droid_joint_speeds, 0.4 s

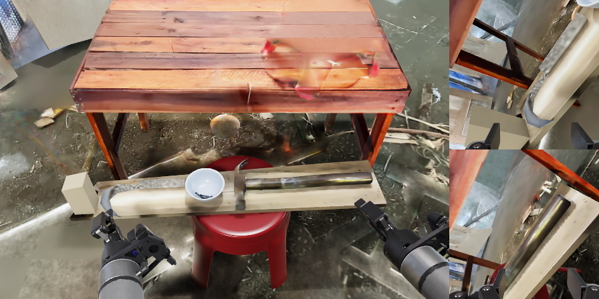R joints -69 -71 -152 21 86 63, 459 -292 385, 88 27 -38, -19 -55 -81, 68. L joints -84 -71 -153 20 100 58, 433 264 382, 88 27 -39, -20 -54 -82, 73. Camera -2 15 1119, 66 2 -75, 1 -100 -1

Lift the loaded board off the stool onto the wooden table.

[0.24, -0.59, -0.11, 0.93, -0.35, 0.33, 0.23, -0.09, -0.64, -0.06, 0.95, 0.02, 0.32, 0.24]
